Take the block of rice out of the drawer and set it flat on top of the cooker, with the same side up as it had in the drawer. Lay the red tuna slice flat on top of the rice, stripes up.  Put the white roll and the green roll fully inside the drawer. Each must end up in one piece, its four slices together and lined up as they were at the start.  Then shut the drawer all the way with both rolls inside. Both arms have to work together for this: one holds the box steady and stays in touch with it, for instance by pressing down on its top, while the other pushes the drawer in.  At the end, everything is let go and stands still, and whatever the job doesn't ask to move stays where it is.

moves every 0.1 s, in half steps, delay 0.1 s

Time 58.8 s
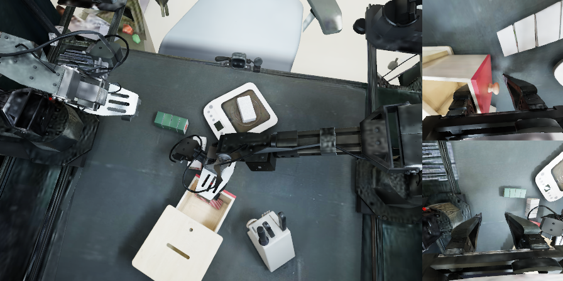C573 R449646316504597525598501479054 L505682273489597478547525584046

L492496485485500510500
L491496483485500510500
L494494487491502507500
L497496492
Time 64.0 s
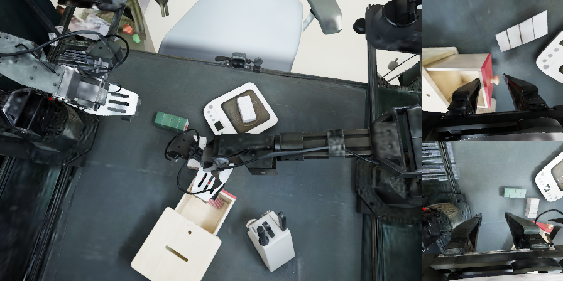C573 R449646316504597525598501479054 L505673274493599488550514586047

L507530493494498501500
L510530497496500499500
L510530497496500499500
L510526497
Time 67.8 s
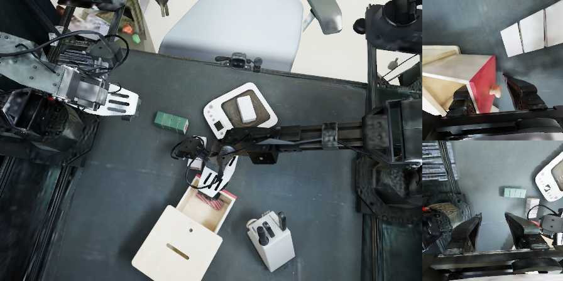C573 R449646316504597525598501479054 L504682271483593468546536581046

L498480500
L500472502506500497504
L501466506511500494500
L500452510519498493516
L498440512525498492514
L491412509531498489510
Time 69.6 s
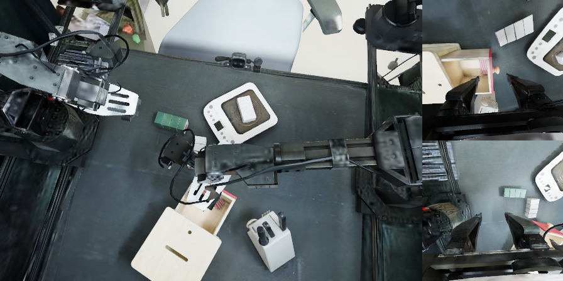C573 R449646316504597525598501479054 L506662273502600498550501587064

L498492498
L500494500
L500494500
hold
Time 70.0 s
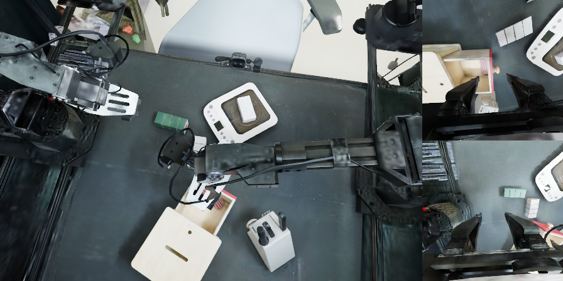C573 R449646316504597525598501479054 L506661273501600498550501587064

hold
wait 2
L505526505496500503500
L510546515492500503500
L512542514
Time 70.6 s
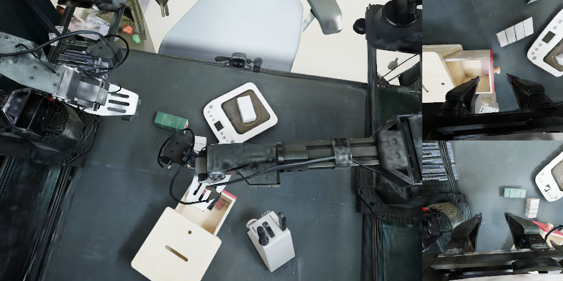C573 R449646316504597525598501479054 L505662273499600497549503587064

L515544520496502501500
L515546518496500501500
L513548516494500501500
L512540514
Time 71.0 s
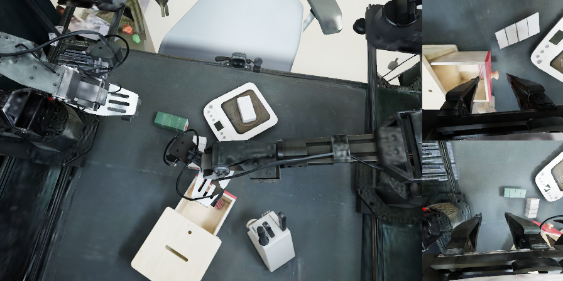C573 R449646316504597525598501479054 L507669274497600495549506587064

L512538510
L511536508
L509534507498500498500
L511536508
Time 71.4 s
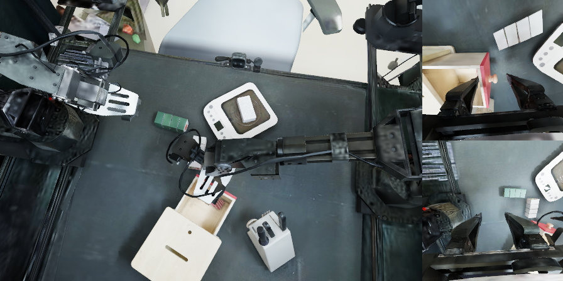C573 R449646316504597525598501479054 L507672275495600493549508587064

L511538508
L513540508
L513540508497500494500
L513536506497500494500
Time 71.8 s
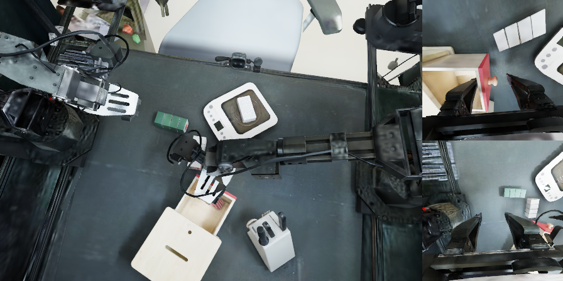C573 R449646316504597525598501479054 L507674275493599493549510587064

L513534508497502492500
L513530508499502492500
L513530508499500492500
L513530506499500492500
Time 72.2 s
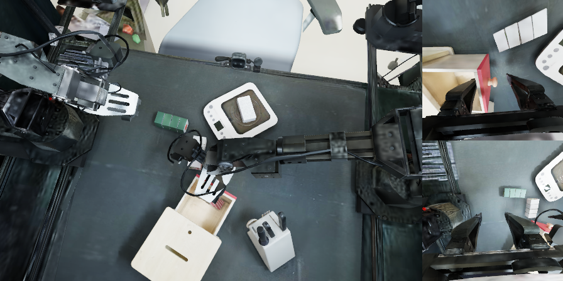C573 R449646316504597525598501479054 L507675275493599492549511587064

L515530506499500492500
L511522504499500494500
L507514503
L502506502
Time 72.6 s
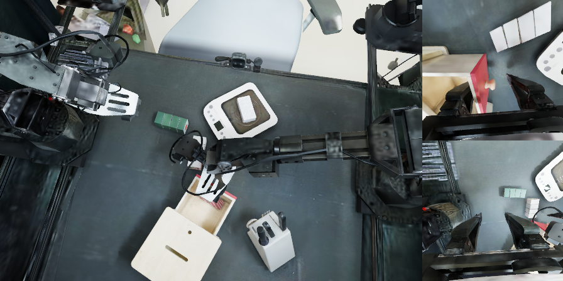C573 R449646316504597525598501479054 L508678276495600491549510587064

L502504500
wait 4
L502502502500502500500
L505504505
L503506506
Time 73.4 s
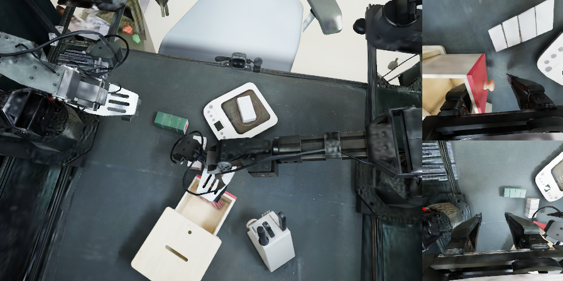C573 R449646316504597525598501479054 L509679276496600491549509587064

L501508506
L500508502
L500508502
L500506502
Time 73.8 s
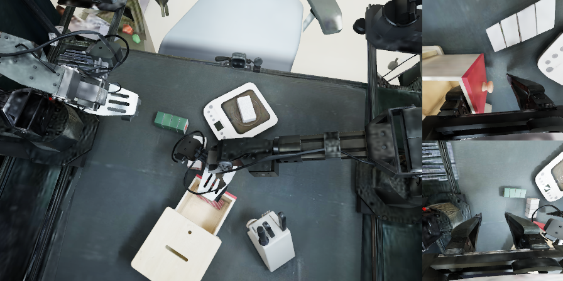C573 R449646316504597525598501479054 L509680277496600491550510586065

L498504502
L498502502
hold
hold
L500504502
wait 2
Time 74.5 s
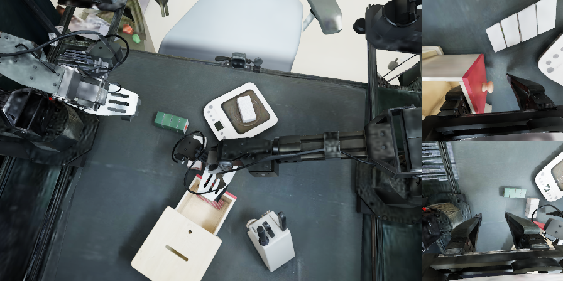C573 R449646316504597525598501479054 L509680277496600491550510586065

hold
hold
hold
L500500500498500502500
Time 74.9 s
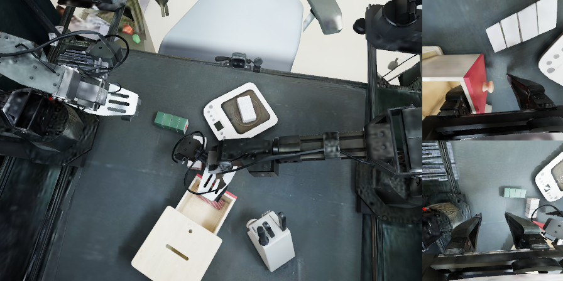C573 R449646316504597525598501479054 L509681277496600491550510586065

L498502502495502505500
L498502498491500505500
L497500494491500505500
L495498493491500505500
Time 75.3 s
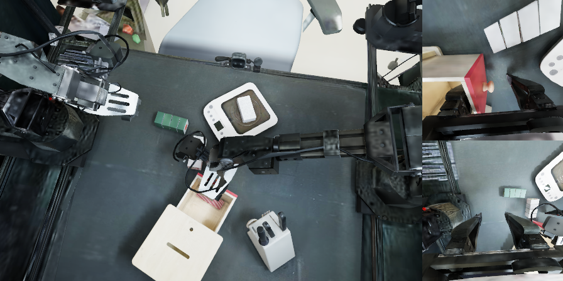C573 R449646316504597525598501479054 L509682277494599488550513586065

L495496491489500508500
L492496489489500508500
L492494489489500508500
L492494487489500508500
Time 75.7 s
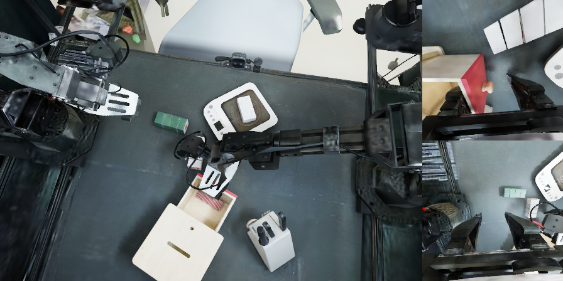C573 R449646316504597525598501479054 L508683276492598482550520585065

L492494489491500507500
L493494491493500507500
L497496492
L499496494
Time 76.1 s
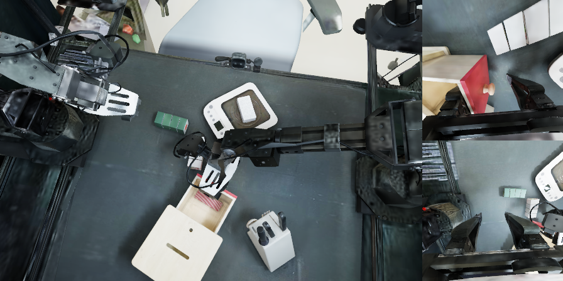C573 R449646316504597525598501479054 L507682275488597478549525584065

L499496494
L499498494
L501498494
L501498494
L499496494
L499496494
L499496494
L501496494
L499496494
L499498494
L499490494504498499500
L499484494506498497500
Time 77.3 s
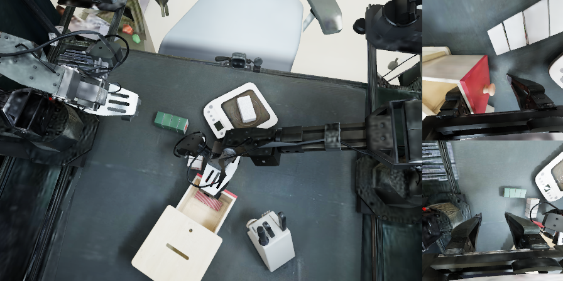C573 R449646316504597525598501479054 L507682275488597477549526583065

L501480496509498495500
L499472496511498494500
L496470499514496496500
L494470503516496496500
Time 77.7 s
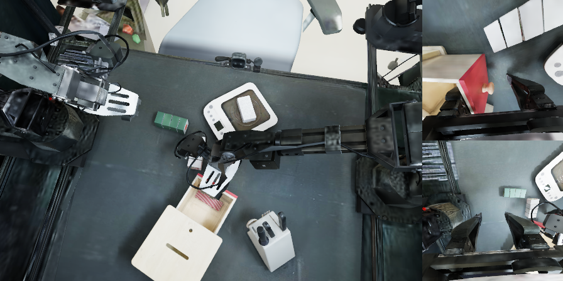C573 R449646316504597525598501479054 L509682276493598483551518584065

L496476503514498496500
L495482505512498498500
L492484501508498501500
L490486500
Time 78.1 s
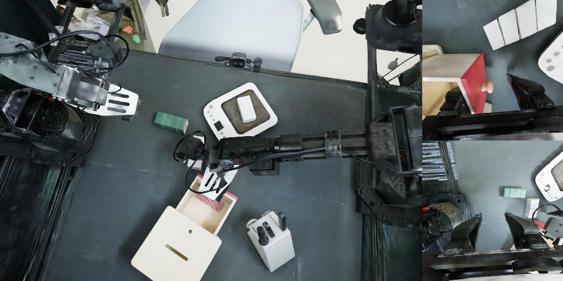C573 R449646316504597525598501479054 L510680276497599490550510586065

L490486500
L490486500
L490486498
L490486500
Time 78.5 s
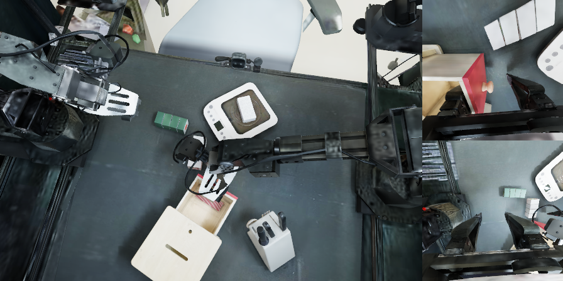C573 R449646316504597525598501479054 L510680277497600492550509586065

L492490499
L495492497
L495494497
L497494496
